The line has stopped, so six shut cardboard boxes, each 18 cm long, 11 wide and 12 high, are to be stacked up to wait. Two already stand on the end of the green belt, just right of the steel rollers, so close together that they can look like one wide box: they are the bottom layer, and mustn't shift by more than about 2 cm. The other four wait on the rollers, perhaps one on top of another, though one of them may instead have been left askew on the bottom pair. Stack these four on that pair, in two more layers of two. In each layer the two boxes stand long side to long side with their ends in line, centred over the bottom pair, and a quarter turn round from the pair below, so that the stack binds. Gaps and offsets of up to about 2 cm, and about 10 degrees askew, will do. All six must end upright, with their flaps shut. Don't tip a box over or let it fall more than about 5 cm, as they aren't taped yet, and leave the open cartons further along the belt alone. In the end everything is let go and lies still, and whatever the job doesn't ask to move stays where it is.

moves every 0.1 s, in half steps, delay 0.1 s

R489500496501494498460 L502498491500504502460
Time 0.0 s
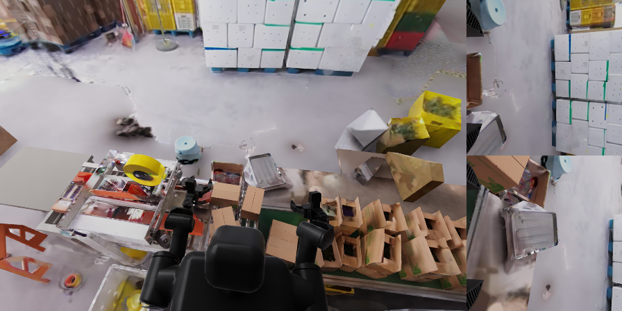C551 R594766383485559580599502517094e572761269 L459764419522525594597497478095e435762278

R478498493503488495460 L504494481501508506460
R448500481504476489460 L508488455503516514460e429488469
R428500474504464483460e541492439 L514484435505522519460e408480458
R401500464507452476460e556486425 L519482413508530527460
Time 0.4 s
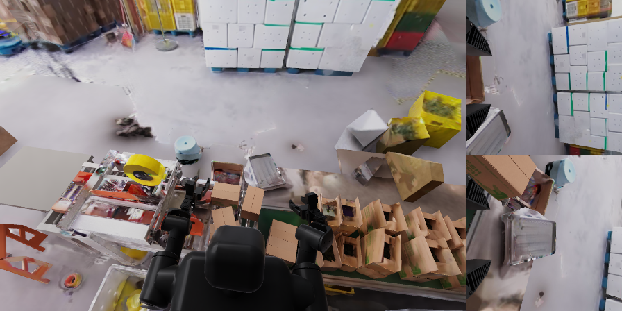C551 R587766381479558579596496529054e574760264 L460762413528525593595504470054e427760274

R391500456510444471460 L527480397509538529460
R374502454508440473464 L523488390507538531464
R378504453508440471478 L519490391510538533478
R378502453510440471492e567470480 L521500390510538533492
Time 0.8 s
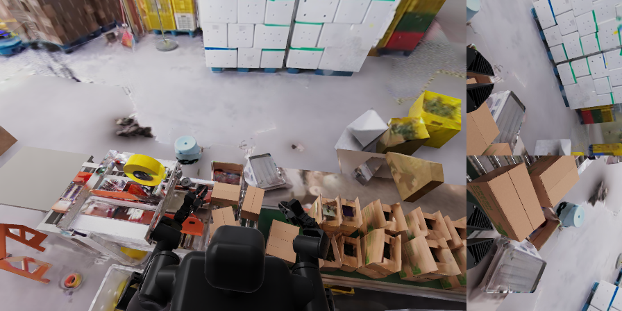C551 R565765373460559571575476562004e585757252 L465758393546527585582525448005e408752262

R378502453508440471500e568470500 L519506391507538531500
R376500453508440471500 L519514389507538531500
R376496455510438471500 L519518391508538533500
R378496455510438471500 L519528389505538532500
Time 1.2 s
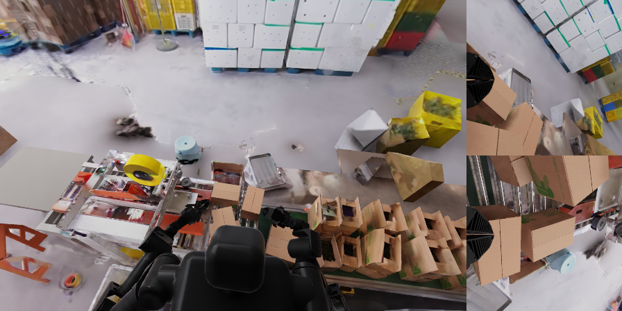C551 R541766364446565554536460584000e596751254 L470758371561533572556546431000e394737250

R381496458512440473500 L519530391507538531500
R395496463511448477500 L516532404506532527500
R413500469508456480500 L514528419505528521500
R442498481505470485500 L510518444502518516500
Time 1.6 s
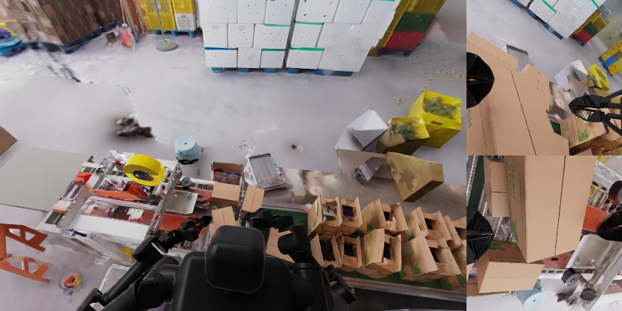C551 R518765355441572536493451587000e602749266 L474764351569543558527559424000e386724244

R462498488504482491500 L504512466500512510500
R483498496501492498500 L503504485501506504500
R493500497 L499504496
hold
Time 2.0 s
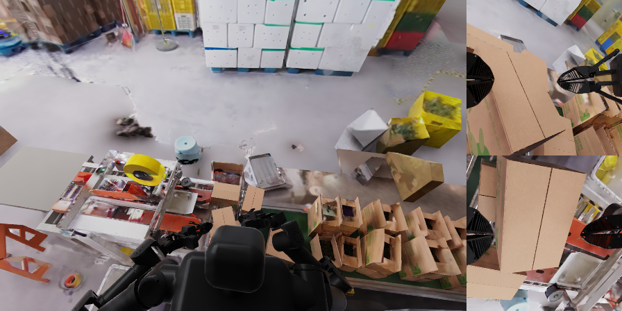C551 R512765353441575531480450584000e601749273 L475765345571546553518561423000e384720243

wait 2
R495512503 L496514501
R493524506 L493524504
R492540502 L497540503
R493552497 L502550501
